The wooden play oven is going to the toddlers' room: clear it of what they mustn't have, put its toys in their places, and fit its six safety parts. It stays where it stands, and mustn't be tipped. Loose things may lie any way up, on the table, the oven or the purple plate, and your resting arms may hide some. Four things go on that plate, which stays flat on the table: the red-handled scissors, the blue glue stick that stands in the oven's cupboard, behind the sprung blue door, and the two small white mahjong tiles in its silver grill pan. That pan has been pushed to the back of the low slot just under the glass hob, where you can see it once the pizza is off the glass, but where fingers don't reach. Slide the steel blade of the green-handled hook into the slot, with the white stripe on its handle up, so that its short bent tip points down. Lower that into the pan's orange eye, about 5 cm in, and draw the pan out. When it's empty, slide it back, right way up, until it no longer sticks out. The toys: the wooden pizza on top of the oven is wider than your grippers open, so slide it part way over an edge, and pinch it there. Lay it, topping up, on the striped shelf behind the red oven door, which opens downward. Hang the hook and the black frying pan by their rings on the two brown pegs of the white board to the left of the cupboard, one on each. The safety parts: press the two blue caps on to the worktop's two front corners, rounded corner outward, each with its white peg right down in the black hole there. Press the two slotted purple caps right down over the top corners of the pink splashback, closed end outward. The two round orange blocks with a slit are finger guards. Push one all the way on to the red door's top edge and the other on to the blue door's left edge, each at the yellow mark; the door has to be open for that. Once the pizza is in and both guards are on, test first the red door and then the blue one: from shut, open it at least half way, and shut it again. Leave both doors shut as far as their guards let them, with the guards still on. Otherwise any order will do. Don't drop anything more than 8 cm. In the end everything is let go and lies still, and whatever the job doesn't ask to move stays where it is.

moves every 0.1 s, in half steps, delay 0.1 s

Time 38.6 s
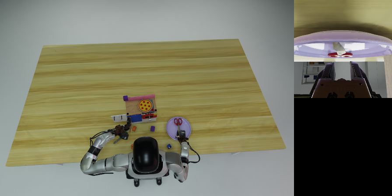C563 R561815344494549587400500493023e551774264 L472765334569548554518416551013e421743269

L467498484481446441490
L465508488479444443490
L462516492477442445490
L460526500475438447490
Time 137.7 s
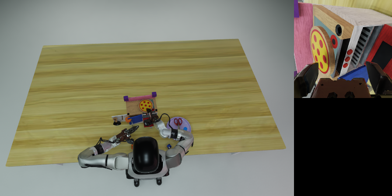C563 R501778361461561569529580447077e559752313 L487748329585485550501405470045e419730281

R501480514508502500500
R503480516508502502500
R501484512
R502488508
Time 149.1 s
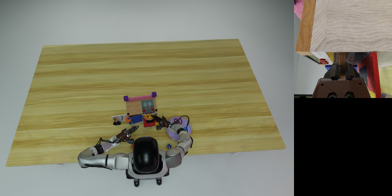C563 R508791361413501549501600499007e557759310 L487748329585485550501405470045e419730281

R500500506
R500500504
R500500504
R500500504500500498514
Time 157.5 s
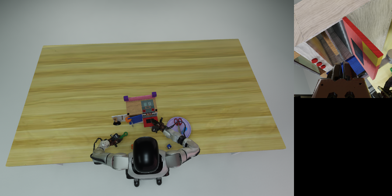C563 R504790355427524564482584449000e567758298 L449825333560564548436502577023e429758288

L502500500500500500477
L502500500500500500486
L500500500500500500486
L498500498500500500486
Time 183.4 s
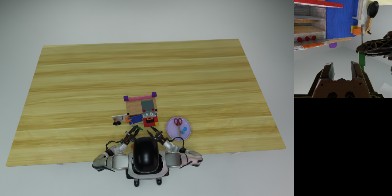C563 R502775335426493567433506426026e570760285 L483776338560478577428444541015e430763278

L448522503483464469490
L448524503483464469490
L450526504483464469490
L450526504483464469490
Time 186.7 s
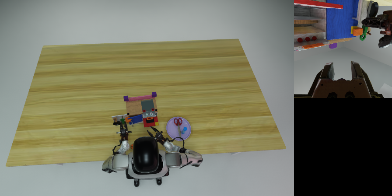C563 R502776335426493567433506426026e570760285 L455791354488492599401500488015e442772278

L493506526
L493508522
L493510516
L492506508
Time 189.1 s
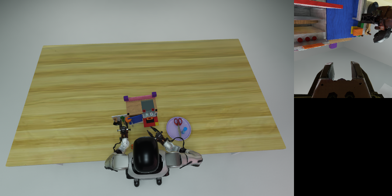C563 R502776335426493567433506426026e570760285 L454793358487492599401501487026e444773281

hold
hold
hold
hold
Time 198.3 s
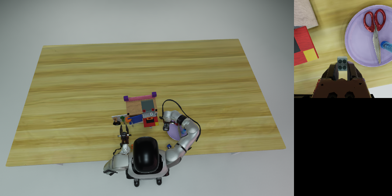C563 R536795346503600506598498479012e562730316 L456794348487492599401501487026e443773274

R564612533518538497500
R555596531518534497500
R549584530516530497500
R533566526512518499500
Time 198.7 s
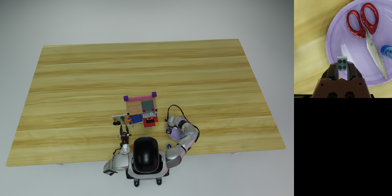C563 R546815348507599512591498459012e562740316 L456794348487492599401501487026e443773274

R517556521508508498500
R509536514506504498500
R506526510
R506510510
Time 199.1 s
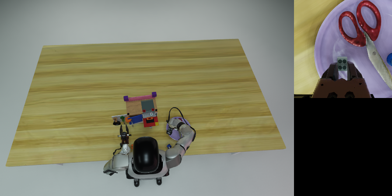C563 R548824350508599513590499456012e559746316 L456794348487492599401501487026e443773274

R502502510
R502498506
R498498504
R498498504502500502516
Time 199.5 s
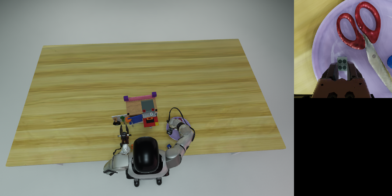C563 R548824350509599514589499455012e559747316 L456794348487492599401501487026e443773274

R498498504502500502516
R498498504500500500511
hold
hold
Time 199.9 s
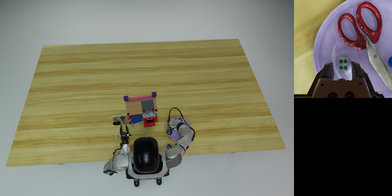C563 R548824351508599515590499455027e559747316 L456794348487492599401501487026e443773274

R500496502
R500496504
hold
hold
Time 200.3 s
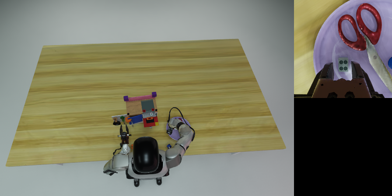C563 R548824351508599515590499455027e559746316 L456794348487492599401501487026e443773274

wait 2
R498484498
R496466494
R487436489500496502500
R473414489500492504500
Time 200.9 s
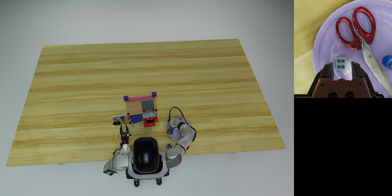C563 R549819351510598515590498456027e561742316 L456794348487492599401501487026e443773274

R448388489496476502500
R429372486492464500500
R417364484490454498500
R419362482488454497500
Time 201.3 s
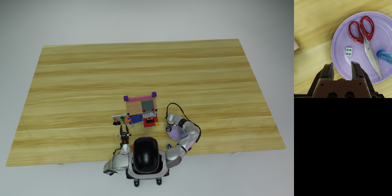C563 R540797351509598515596495472027e563731316 L456794348487492599401501487026e443773274

R412368488490450498500
R406374495494448500500
R397406511500446504500
R395432527507450510500
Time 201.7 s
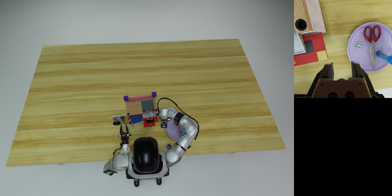C563 R525775351507599516600492503027e556722320 L456794348487492599401501487026e443773274

R406462533509458512500
R420474536513466513500
R444482531512476509500
R461484524510482508500
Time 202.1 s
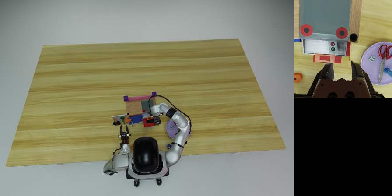C563 R511771356498598521597497526027e547720324 L456794348487492599401501487026e443773274

R479488515506490506500
R488492507504496504500
R492492504
R492494502
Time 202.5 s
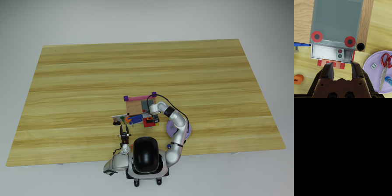C563 R509770357496597523595497530027e545720325 L456794348487492599401501487026e443773274

R492494502
R492494502
R494494502
R496496502
hold
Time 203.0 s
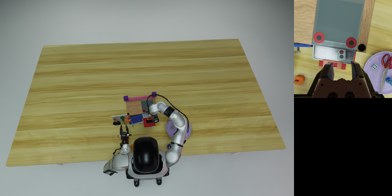C563 R508769357495597523595498530027e545720325 L456794348487492599401501487026e443773274

hold
hold
hold
R500514502
R498528506
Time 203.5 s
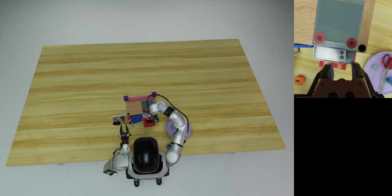C563 R508769358495597524595498530027e544721325 L456794348487492599401501487026e443773274

R498544510
R497550514
R501542512
R502530510
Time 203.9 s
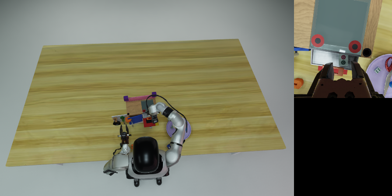C563 R507777359494597523595498530027e543724326 L456794348487492599401501487026e443773274

R504516504
R502510502
R504506500
R504506498
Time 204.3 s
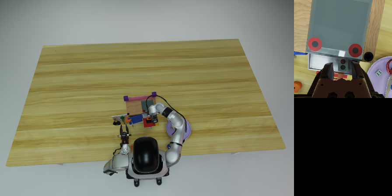C563 R507778360494597524595498530027e542725326 L456794348487492599401501487026e443773274

R502506496498500500481
R502506496498500500481
R502504498498500500488
hold
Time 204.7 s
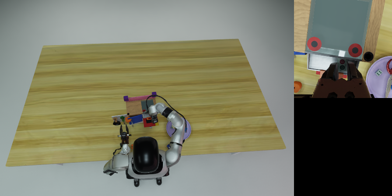C563 R507778360494597524595498530013e543725326 L456794348487492599401501487026e443773274

hold
hold
R502502500500500500505
hold
hold
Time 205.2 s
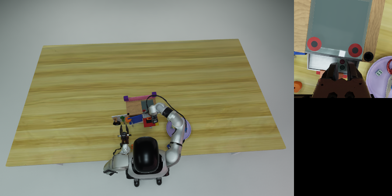C563 R507778360494597523595499530012e543725326 L456794348487492599401501487026e443773274

hold
hold
R502498494
R503494488
R503472484
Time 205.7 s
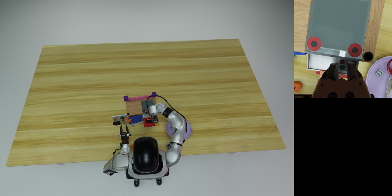C563 R508778360495597524595498530012e544725326 L456794348487492599401501487026e443773274

R499452482500502500500
R522444465510522496500
R547450446518542493500
R570466429522562491500
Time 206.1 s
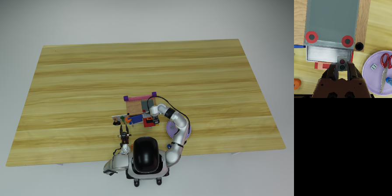C563 R514771355502596529598493517012e550722323 L456794348487492599401501487026e443773274

R570476421522570491500
R571508435518578497500
R569538447510580504500e529498477
R562570469506582510500e516514491
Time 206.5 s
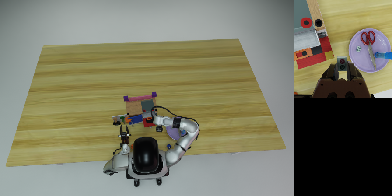C563 R526772343519592533596489473012e560721317 L456794348487492599401501487026e443773274

R561588481501582514500
R559604489499582516500
R558602497499582518500
R556598503501582518500
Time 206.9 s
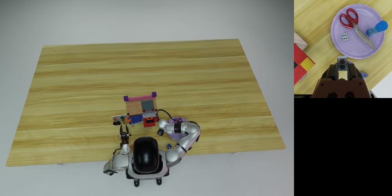C563 R537792339525595518568496427012e564730315 L456794348487492599401501487026e443773274

R556598503499582518500
R552594505501580518500
R550590506501578516500
R542580508501568514500
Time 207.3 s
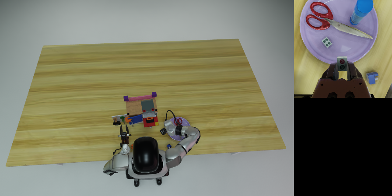C563 R546808338522597505532498405012e565740313 L456794348487492599401501487026e443773274

R536572510501558512500
R521560511504536508500
R509554510504518506500
R502538510504506504500
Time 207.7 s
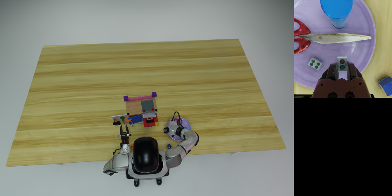C563 R550821339518598500507499400012e564748311 L456794348487492599401501487026e443773274

R502528508
R500512506
R498506504
hold
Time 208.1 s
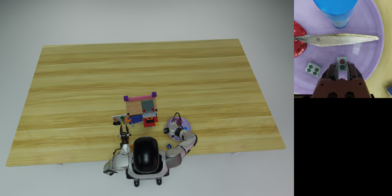C563 R551824340517599501506500400012e563751311 L456794348487492599401501487026e443773274

hold
R496498502500500500516
R496498502500500500516
R496498500500500500511
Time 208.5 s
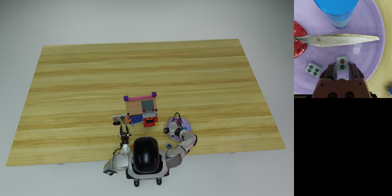C563 R550824340517599501507500400026e562751311 L456794348487492599401501487026e443773274

hold
hold
hold
hold
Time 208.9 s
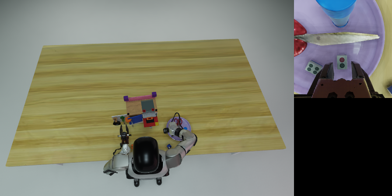C563 R550824340517599501506500400027e563750311 L456794348487492599401501487026e442772273

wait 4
R500488500 L508498490496508502500
R498476500 L517496479492514506500
R494460500 L546490460481532511488
R488452497 L571482447473546515488
R490458496 L608472459465562514478
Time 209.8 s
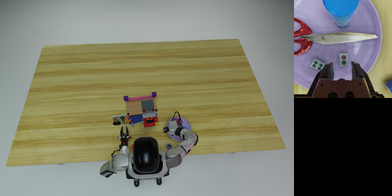C563 R550818340518598502506501400027e564748311 L460793342502502600400493502016e437768272

R490470496 L635466479461568512484
R494486498 L652464499460572508495
R496494502 L656466506458572508500
L642474505458566508500
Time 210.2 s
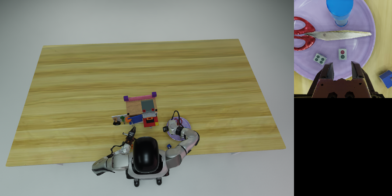C563 R549815340518598501507500400027e565745312 L485785343541522588411491544000e430762278

L626482502459560510500
L594490505468546508500
L572490512474536507500
L533498520484518505500
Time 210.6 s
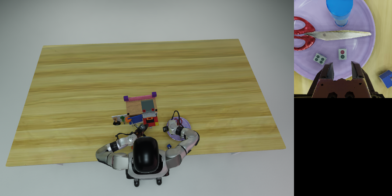C563 R549814340517598501507500400027e565745312 L504781344565539565429499571000e433761293

L509500528492508502500
L495498524
L497490518
L501486512
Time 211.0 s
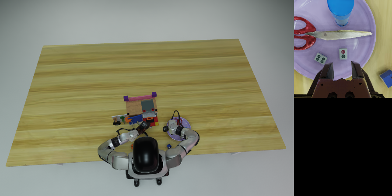C563 R549814340517598502506500400027e565745312 L505783346567544560432502574000e435760298

L502486510
L500486510
L500486510
L500488508
